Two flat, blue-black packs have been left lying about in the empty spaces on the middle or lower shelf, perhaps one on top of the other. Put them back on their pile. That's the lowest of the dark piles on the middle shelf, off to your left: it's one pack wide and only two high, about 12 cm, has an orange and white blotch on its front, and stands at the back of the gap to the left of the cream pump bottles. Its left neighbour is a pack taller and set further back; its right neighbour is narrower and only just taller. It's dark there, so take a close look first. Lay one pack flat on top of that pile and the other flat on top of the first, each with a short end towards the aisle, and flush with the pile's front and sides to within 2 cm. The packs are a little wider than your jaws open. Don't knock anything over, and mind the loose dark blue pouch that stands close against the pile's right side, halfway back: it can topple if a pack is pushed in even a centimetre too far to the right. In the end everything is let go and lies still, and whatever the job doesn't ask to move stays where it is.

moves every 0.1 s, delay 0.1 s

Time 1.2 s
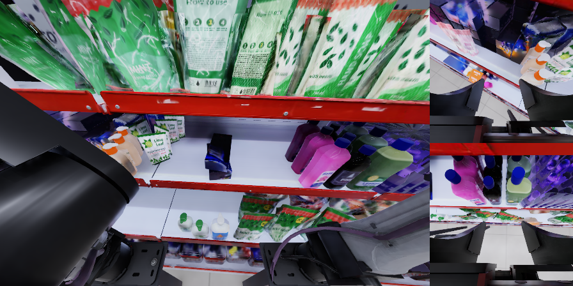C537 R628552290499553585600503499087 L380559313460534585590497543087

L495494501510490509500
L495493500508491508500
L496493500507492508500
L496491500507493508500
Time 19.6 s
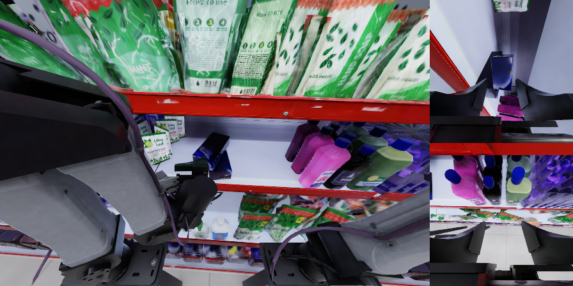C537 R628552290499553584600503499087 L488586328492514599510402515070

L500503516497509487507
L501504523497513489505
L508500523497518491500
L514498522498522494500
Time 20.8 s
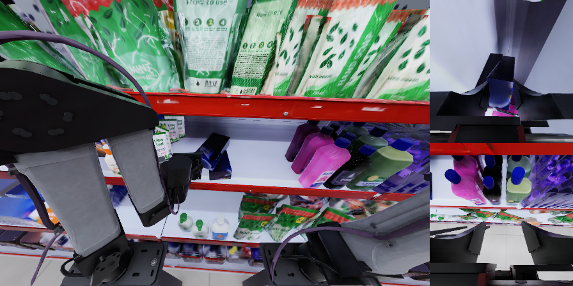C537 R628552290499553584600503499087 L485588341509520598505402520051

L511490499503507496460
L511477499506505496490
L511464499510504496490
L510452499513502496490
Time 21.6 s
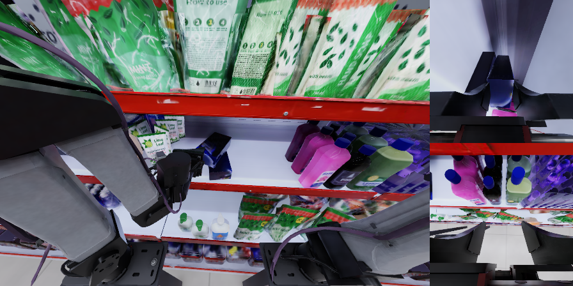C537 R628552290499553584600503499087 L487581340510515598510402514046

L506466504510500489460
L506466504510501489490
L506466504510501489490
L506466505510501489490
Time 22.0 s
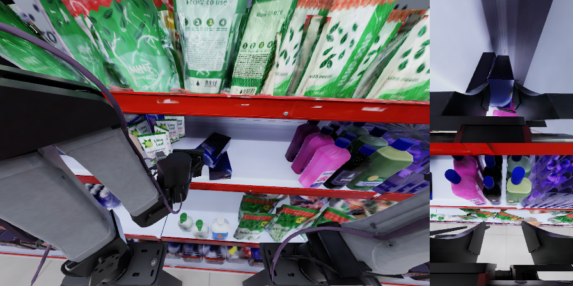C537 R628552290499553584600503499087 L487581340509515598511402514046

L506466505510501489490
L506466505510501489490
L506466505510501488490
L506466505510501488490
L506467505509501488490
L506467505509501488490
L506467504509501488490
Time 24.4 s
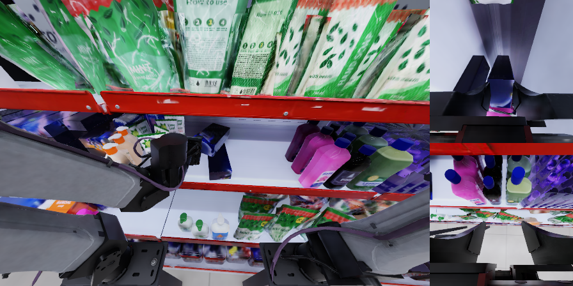C537 R628552290499553584600503499087 L484569343509518598510402517045

L483482480491511492490
L482477476495513489490
L493477482499512488490
L495476480502514486490
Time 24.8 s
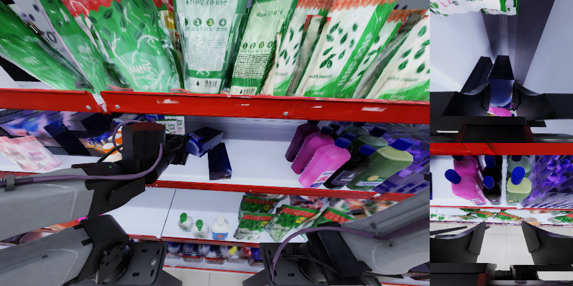C537 R628552290499553584600503499087 L474566338512528595511404527045

L494476477504516486490
L494474477506515486490
L488463477512513486490
L488460476515515487490
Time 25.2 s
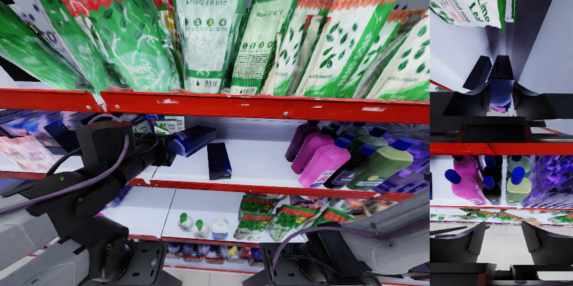C537 R628552290499553584600503499087 L466562333517527595503404527045

L484461474516514489490
L486459473519514492490
L505467478515517495490
L507472480514518499490
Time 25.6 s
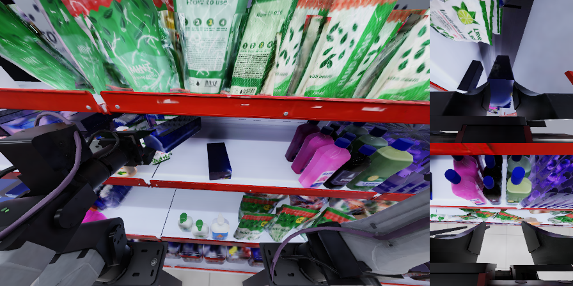C537 R628552290499553584600503499087 L452553328514514598494401515045

L502474480514516501490
L486473482515509504490
L479474486515505506490
L486476489513508508490
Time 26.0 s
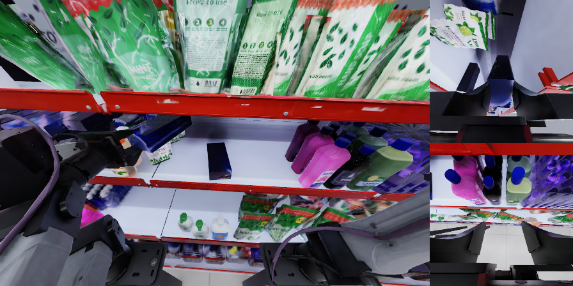C537 R628552290499553584600503499087 L443550325512508599491401509045

L485482493510508508490
L481486495508506508490
L476488497507503508490
L485488497506504508490
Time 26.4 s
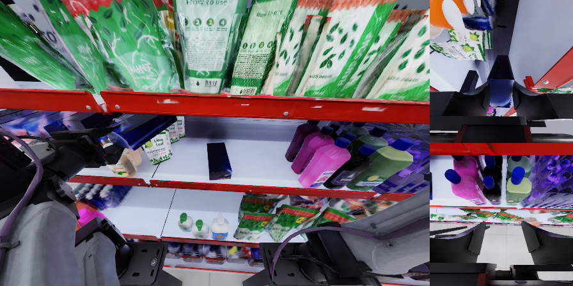C537 R628552290499553584600503499087 L431548324506504600492400505045

L484488497506503508490
L480486497506503509490
L471486498505501508490
L479485498505502508490
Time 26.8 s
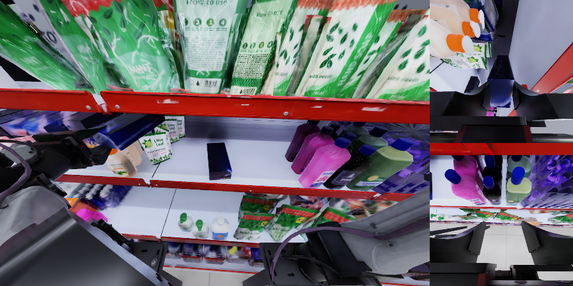C537 R628552290499553584600503499087 L421550324501504600491401504045

L479480499506502510490
L476477499506502512490
L467477499506501511490
L475479499505502509490
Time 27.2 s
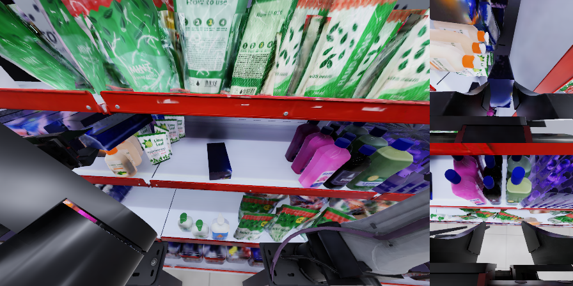C537 R628552290499553584600503499087 L409551325495504600490401504045

L476480499505502509490
L475477499505502510490
L465478499505501508490
L473480499504501507490
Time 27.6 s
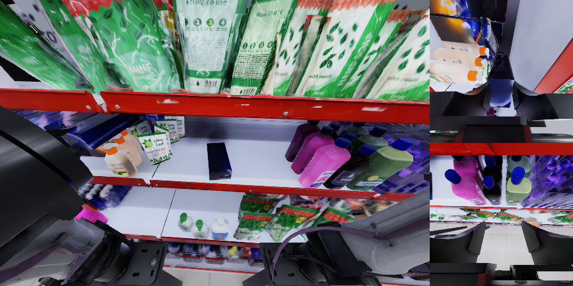C537 R628552290499553584600503499087 L398551325490504599491400503045

L474481499505501507490
L472481499505501507490
L462483499505499506490
L471482498505500505490
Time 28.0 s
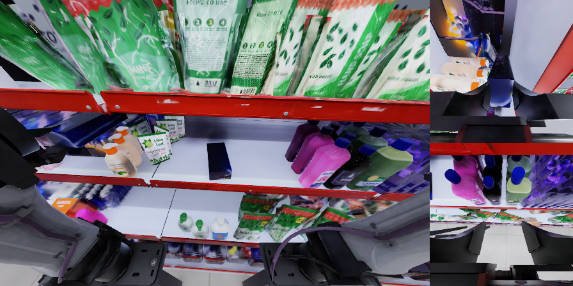C537 R628552290499553584600503499087 L386550326485502599493400501045

L472485498505500506490
L469488498505499506490
L461492497504498506490
L470491497504498506490
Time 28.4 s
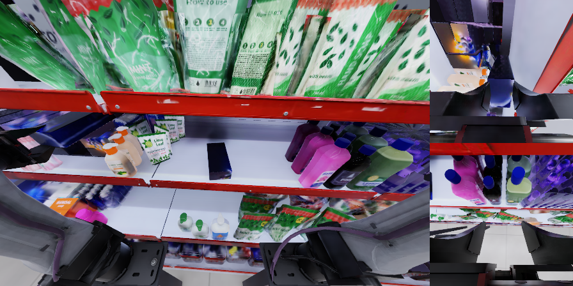C537 R628552290499553584600503499087 L375551326482500598496400500045

L473496497504498506490
L473503498503499505490
L469509499503499503490
L474505498503499503490
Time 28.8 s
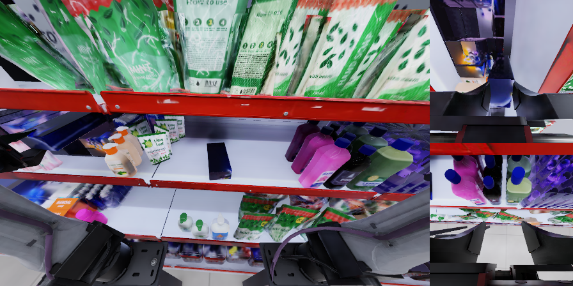C537 R628552290499553584600503499087 L365555327478500598497400499045

L481503499503499504490
L486500501503500505490
L488500502503500505490
L490500502503500504490
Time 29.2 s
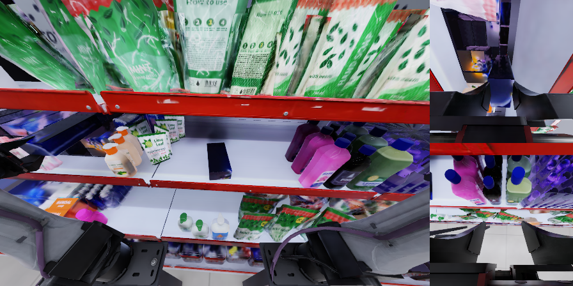C537 R628552290499553584600503499087 L359561327475500597496400499045

L492498502503501504490
L493496501503501504490
L494495501503501504490
L495495501503501504490
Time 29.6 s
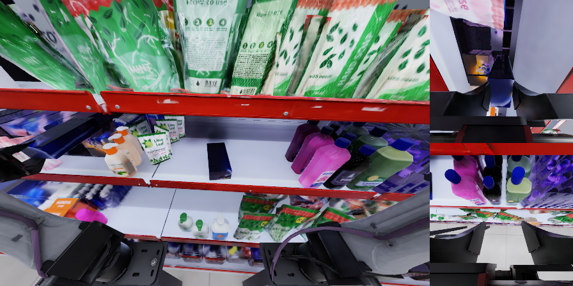C537 R628552290499553584600503499087 L356565327473501596496400499045

L495495502503502504490
L495495502503502504490
L497492502503502504490
L500490502503503504490
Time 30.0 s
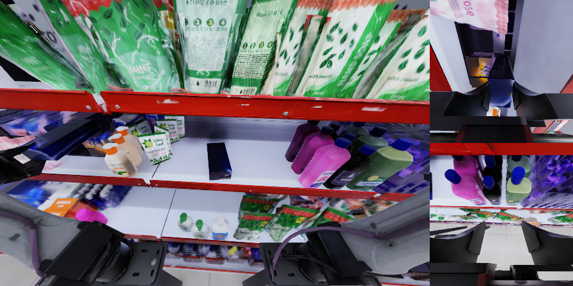C537 R628552290499553584600503499087 L354567328471501596495400499045

L501488502503503504490
L502488502503503504490
L502489502502503504490
L502489502502503504490
L502489502502503504490
L502489502502504504490
L502489502502504504490
L503490502502503503490
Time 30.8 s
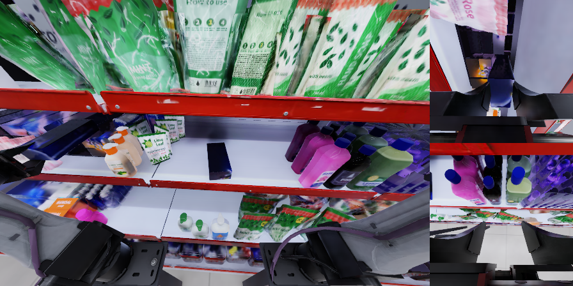C537 R628552290499553584600503499087 L353567328471500596497400499045

L504492501502503502490
L504492501502503502490
L504492501502503502490
L506495502502502503490
L508497503501502503490
L510499504501502503490
L511502503500501503490
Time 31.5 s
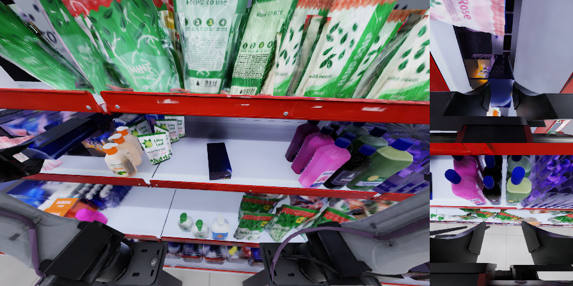C537 R628552290499553584600503499087 L353566328471499596498400499045

L512504502500500503490
L512505501
L510502504
L508499506501501503490
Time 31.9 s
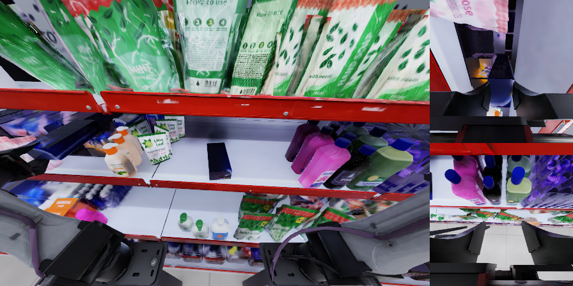C537 R628552290499553584600503499087 L354568329470500596499400500045

L506498508501501503490
L506498508
L505499508
L504499509
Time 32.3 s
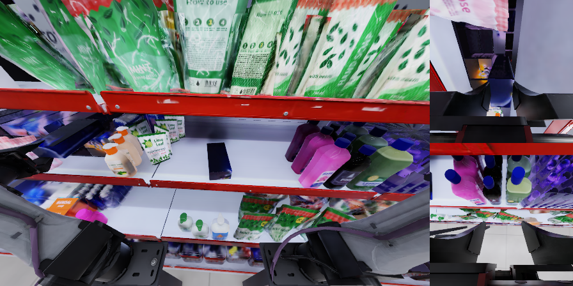C537 R628552290499553584600503499087 L355568332470500596500400500045

L503498507
L502499507
L501498507
L500498509501502502490
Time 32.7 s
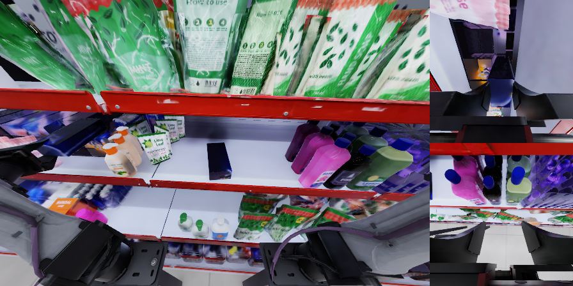C537 R628552290499553584600503499087 L356568334470501595500400500045

L499496510502503502490
L498495510502503502490
L498495510502502502490
L499496510
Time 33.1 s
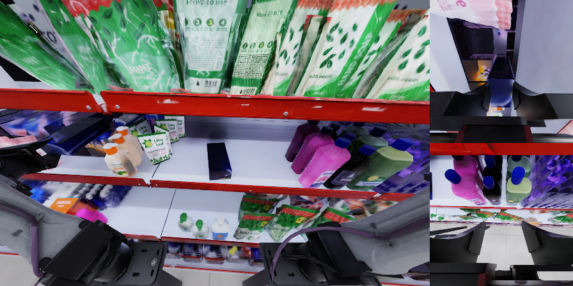C537 R628552290499553584600503499087 L355569337471500596500400500045

L499496510
L499496510
L498495510
L498495508
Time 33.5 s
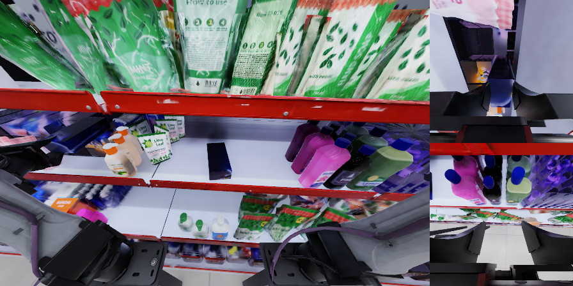C537 R628552290499553584600503499087 L355569340472500596501400500045

L499496508
L499497508
L499498510
L500497511
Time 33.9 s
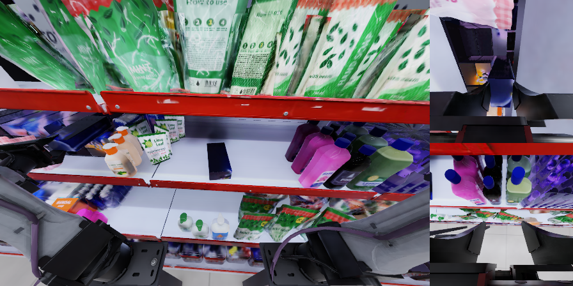C537 R628552290499553584600503499087 L355569342471500596501400500045

L500497511
L499496510502502500490
L499496510
L499496510
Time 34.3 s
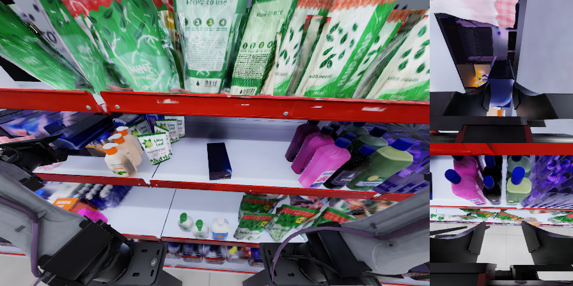C537 R628552290499553584600503499087 L355569346472500596501400500045

L500496510
L500496510
L499496510
L499496510
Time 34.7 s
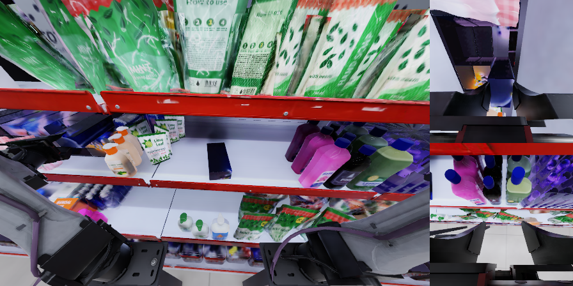C537 R628552290499553584600503499087 L355570348472501596500400501045

L499495508
L499497506
L499499505
L499501505502502501490
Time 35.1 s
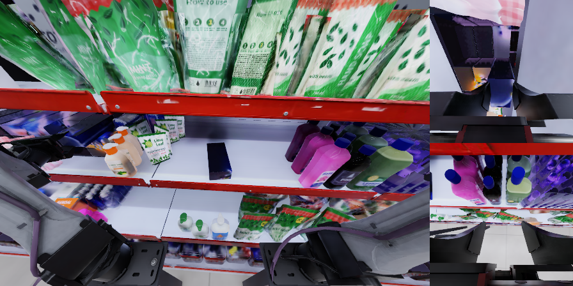C537 R628552290499553584600503499087 L355571350472501596500400501045

L500499505502502502490
L501495504503502503490
L502495502503502503490
L502495502503502503490
